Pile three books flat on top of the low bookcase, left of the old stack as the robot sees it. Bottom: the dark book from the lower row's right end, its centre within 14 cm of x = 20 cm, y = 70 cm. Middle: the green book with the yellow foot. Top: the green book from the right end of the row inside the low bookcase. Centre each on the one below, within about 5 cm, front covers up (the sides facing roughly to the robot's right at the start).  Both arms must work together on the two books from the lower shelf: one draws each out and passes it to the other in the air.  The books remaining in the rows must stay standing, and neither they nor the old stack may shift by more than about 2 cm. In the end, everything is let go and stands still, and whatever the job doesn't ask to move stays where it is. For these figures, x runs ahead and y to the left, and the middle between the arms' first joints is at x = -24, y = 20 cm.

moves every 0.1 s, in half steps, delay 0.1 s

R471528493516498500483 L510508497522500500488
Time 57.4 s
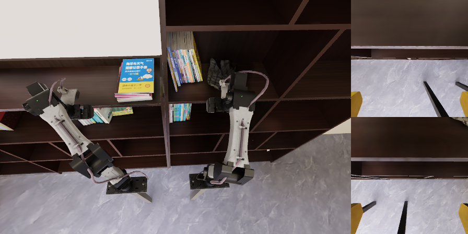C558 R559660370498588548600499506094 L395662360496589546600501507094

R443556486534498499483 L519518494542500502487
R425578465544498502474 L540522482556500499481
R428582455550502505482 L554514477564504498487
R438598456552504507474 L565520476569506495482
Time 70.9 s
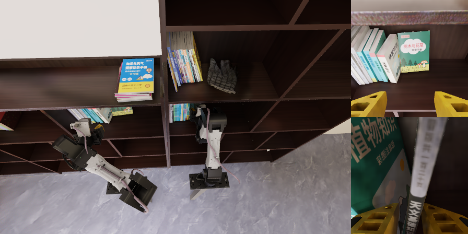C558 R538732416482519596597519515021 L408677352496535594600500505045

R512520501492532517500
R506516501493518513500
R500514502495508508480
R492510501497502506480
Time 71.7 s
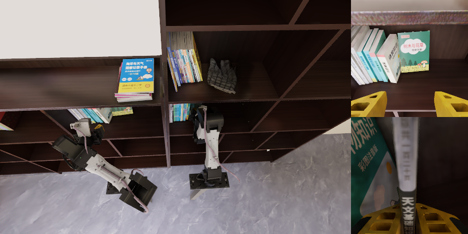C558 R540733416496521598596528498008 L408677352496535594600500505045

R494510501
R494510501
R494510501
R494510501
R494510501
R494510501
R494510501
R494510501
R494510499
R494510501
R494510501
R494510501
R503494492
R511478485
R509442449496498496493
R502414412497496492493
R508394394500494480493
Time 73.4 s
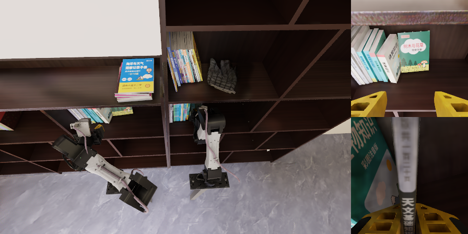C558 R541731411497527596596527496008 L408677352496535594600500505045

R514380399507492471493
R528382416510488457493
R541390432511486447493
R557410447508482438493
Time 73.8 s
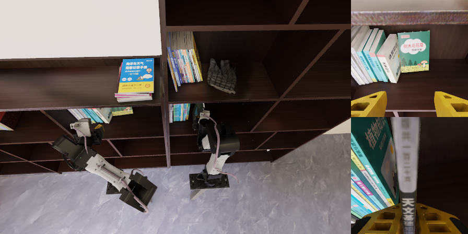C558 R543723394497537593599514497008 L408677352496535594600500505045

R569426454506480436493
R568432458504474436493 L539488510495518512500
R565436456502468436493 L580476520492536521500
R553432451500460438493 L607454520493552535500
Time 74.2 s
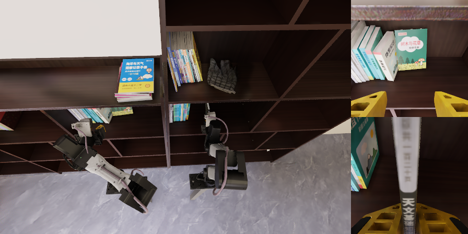C558 R558717382506547588598482503008 L411678352500538593600497501045

R541424450502454438493 L609438517498556546500
R515408453509442445493 L606442506499558550500
R496392459517436449493 L605450498499558548500
R460390458520426458493 L600452487500558546500
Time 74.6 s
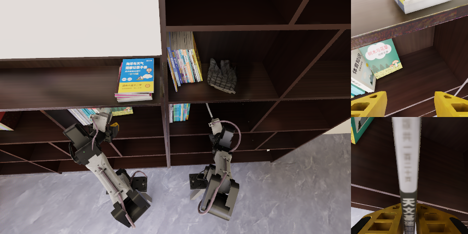C558 R567716367504561579590463523008 L432672354524545586594511468045

R430396453522420464493 L598454481502558546500
R400402452525416474493 L593454475504560545500
R386406451528416483493 L587458468504558543500
R376408452527418493493 L580462465502558540500
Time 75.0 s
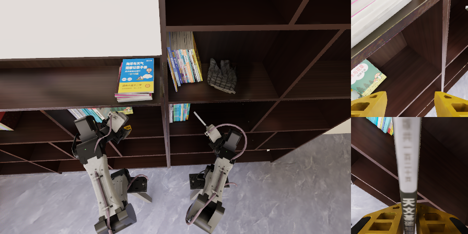C558 R557710354485566574573458553008 L450665349543553573574526438045

R372410450524418500493 L576464463502560538500
R374410450520420506493 L570466461503560536500
R380410448517424508493 L566468458505560537500
R386402457513428507493 L562470458505560535500
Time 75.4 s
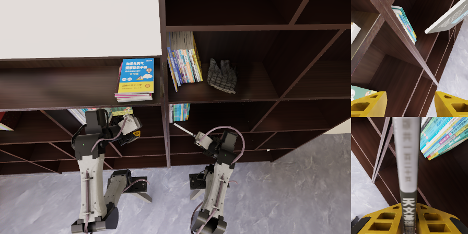C558 R541704344460568562551460576008 L463660342555562557548532418045

R389402463507432509493 L558470457505558535500
R389400485499444508493 L556472459505558533500
R389404503494456503493 L556474459505558533500
R426428513497478506493 L534482477506538523500
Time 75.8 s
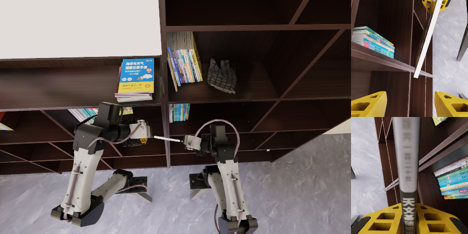C558 R520690336437569536511462592008 L476655331560573531506535407045

R466452515501498508493 L515490495507518513500
R493470509505506509493 L500496504505504507500
R491466505509502511493 L500494500506504505500
R488462501511500513493 L500492498506504503500
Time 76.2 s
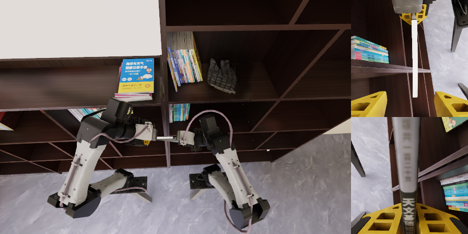C558 R515688338438573529505467594008 L479655330558578525494535406045

R486462501511498513493 L502492498504504502500
R488466501509496513493 L502494500
R490476499505496509493
R492488497501496506493
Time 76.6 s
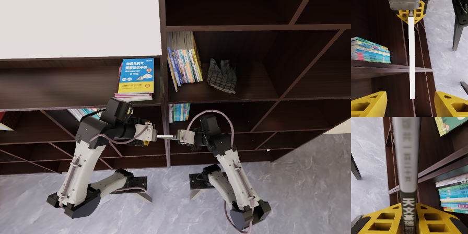C558 R514684339436570532507464593008 L479654330557578526492537407045

R496494500
hold
hold
hold
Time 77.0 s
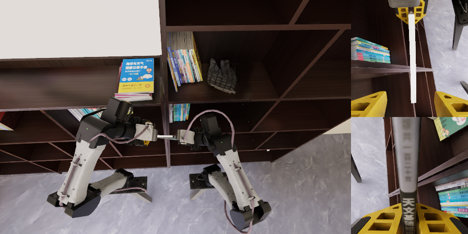C558 R513683338434568531506464593008 L479654330557578526492537407045

hold
hold
L525530506498498498495
L553562513496498496495
L559586516490494497500
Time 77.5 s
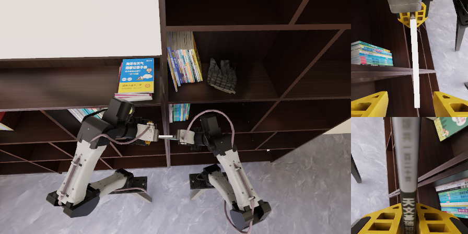C558 R513683338434568531506464593008 L483655331559576526489540409041

L547590517486488503500
L529570515490486503492
L519556512492486503492
L507536509492488501492
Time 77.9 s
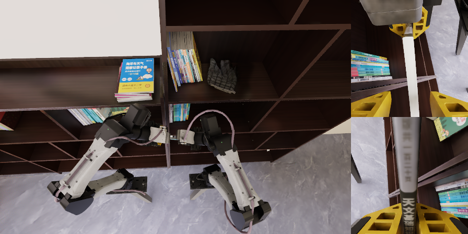C558 R513683338434568531506464593008 L492665334560576524488539408036

L500524504494490501495
L498516504494492501500
L498516504496494502500
L498516502496494500500
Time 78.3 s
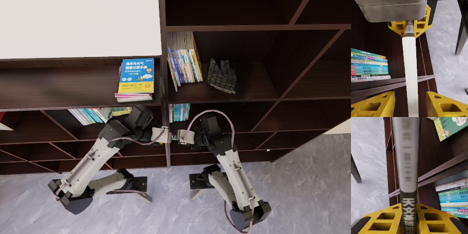C558 R513683338434568531506464593008 L493668334559577525491537408029

L498516502496494500500
L498512500496496500471
L498504500498496500471
L498500500500498500493
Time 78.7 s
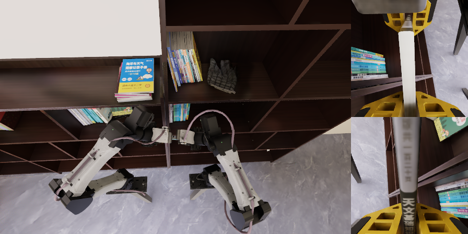C558 R513683338434568531506464593008 L493670335558577525492535407008

L498500500500498500493
L498500500500500500493
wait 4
R500500500500500500527
R500500500502500500527
R500504498500500500518
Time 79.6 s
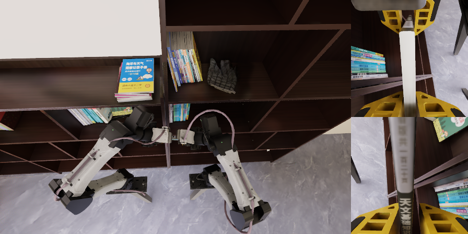C558 R513683338433568531506463593016 L493670335558578525493535407008

R503512494 L504492500
R502514496494502497500 L504490500
R502514498494502497500 L504490500
R521498490494502497506 L504490500
R538480482494502497507 L504492500
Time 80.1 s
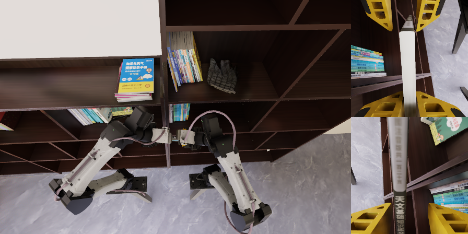C558 R514681338433566533507461592035 L492671334557579524493534406008

R544454480 L504492502
R540434482510494503500 L504492502
R544464520510496505500 L456476500517496508493
R548494561511500509500 L406462499534490519493
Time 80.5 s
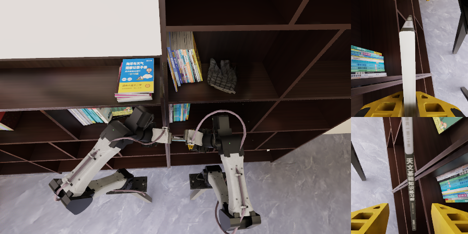C558 R523676334436570533513467594040 L492671334557579524493535406008

R538534590507504513500 L366450493549484531493
R525554599504506517500 L354444494559484538493
R509574593498512520500 L351452484556482546493
R504588587488518523500 L351464478549482553493
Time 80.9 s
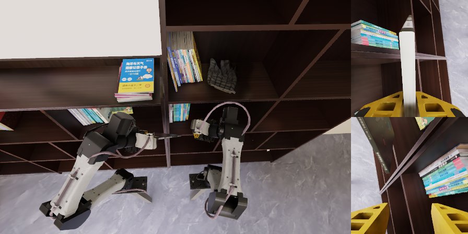C558 R530679349436565541518461590040 L475665331547577542496550413008

R496598580479524528496 L355468464546478561493
R491604575475528532500 L358466454544478565493
R482604565473530534494 L362466447540470566493
R479606556468530535495 L365462445540462568493
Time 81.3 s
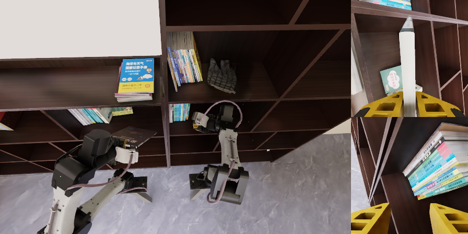C558 R532695370435556550533461586036 L451658321521572566490569429008

R477602550466532537494 L388460437533464574493
R479602546466534535500 L408462433523470573493
R484598543468538535494 L422448450522462568493
R488596541468540535495 L431436463522458564493
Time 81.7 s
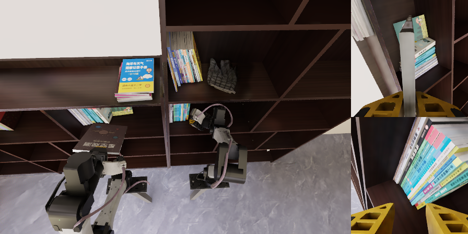C558 R529707382433548557547468582030 L436652312488558580484579441008

R494590540470540537500 L439412506527458555493
R498586540472542538500 L446396537528460545493
R502580540474542540500 L449402569527470531493
R504576543478540542500 L449418596520480520493
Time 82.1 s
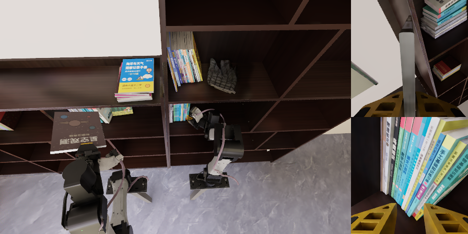C558 R527718394437536569566479572025 L426634312452527583474586457008

R513576555484536543500 L446444623513496507493
R518578568490532545500 L439468637510504501493
R516556562489522533500 L430490640509510493493
R516532546486516521500 L425502635511514491493
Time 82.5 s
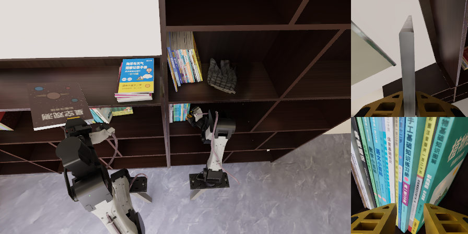C558 R528728404441523578579493562025 L417618329444508583468590470008

R513504533491510511500 L423522633511526485493
R513504527495508506500 L417538629514530479493
R510508517496506504500 L411568614511532473493
R509512509494506503500 L412588604509538467493
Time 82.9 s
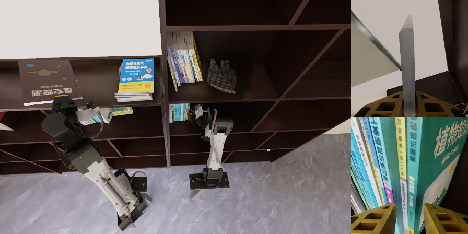C558 R529729409442521578580499560025 L402616350452499588466593483008

R508514505494506503500 L418612582508540463493
R508514503494506501500 L421628569506542458493
R508514503494506501500 L441640549504544456493
R508512505494506501500 L450648537502546454493
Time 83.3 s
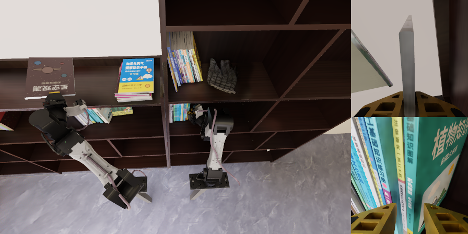C558 R529729409442521578580500560025 L385631364468498595476597494008

R508512505496506502500 L467660533500546454493
R506506503 L479666534498544454493
R506502503 L496622522496530461493
R504498502 L503574508495516469493
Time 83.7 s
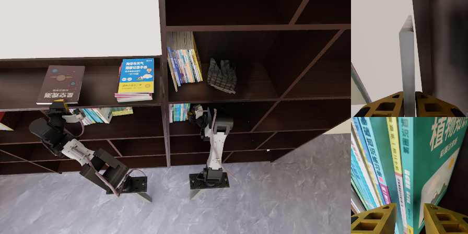C558 R529731409443523579581502558025 L378653370490499599490600500008

L504526498498504484493
L498510496499500492493
L494514495499496492493
L492514495499496492493
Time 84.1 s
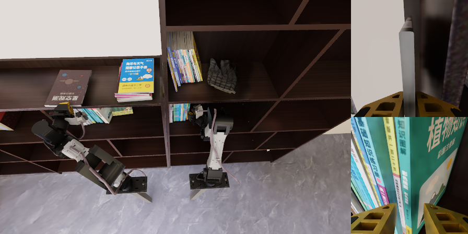C558 R529731410443523579582502558025 L380657371496500600497600500008

L492514495499496492493
L492510497498496496493
L494508499
L494506499
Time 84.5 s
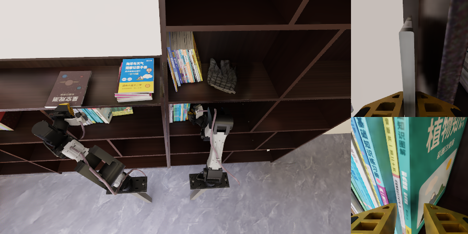C558 R530731410444523579582502558025 L379658371496500600500600500008

L496506500
L496504500
hold
hold
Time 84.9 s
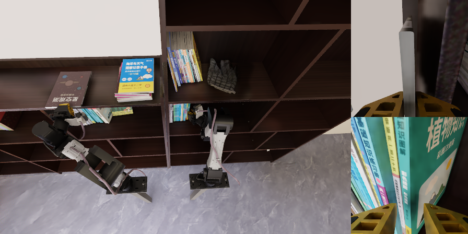C558 R530731410444523579582502558025 L379659371495501600500600499008

hold
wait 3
R499500506 L500512502
R499500512 L500522502
R498498516 L500526500
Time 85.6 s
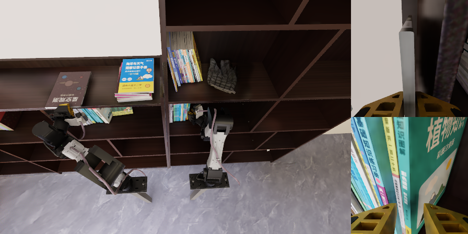C558 R530731410444522579582501558025 L379660371495501600500600499008

R498500516 L500524500
R497504512 L502512500
R497506510 L502504500
R495506506 L502502500500500500531
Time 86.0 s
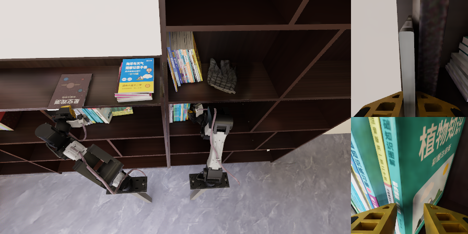C558 R530730412444521580582501558025 L379663371495501600501600499008

R497506506 L502502500500500500531
R498506504 L502502500500500500520
R498506504 L502504500
R500506504 L502506500
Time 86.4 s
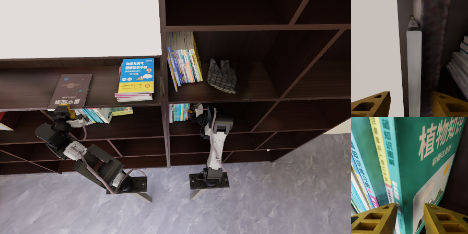C558 R529730412443521579581501558025 L379663371495501600500600499037

R500506504 L502504500
R506506505 L502504474
R512506505 L505504450
R518504506 L509498431
R524504506 L519490429500506502500
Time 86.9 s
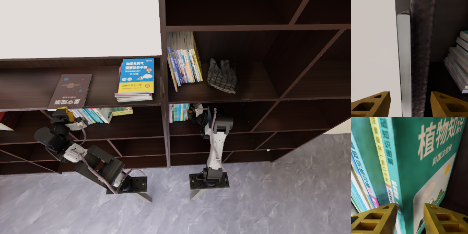C558 R529730413442522578580502559025 L377664366491501600501600499037

R522504506 L522492456500510500500
R522504506 L522496482500512500500
R515504508500506498500 L518500496500510500500
R515504508500506498500 L514500497500508500500
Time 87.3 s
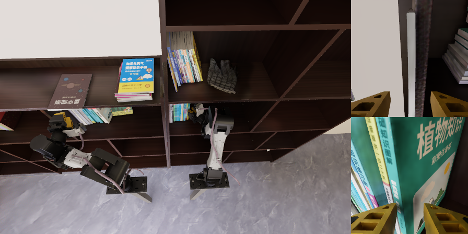C558 R530730413441522578580503560025 L378663359492501600500600499037

R515504508500506498500 L510500497
R515504508500506496500 L510498499
R515504508500506498500 L506498499
R514504505500506498500 L504498498
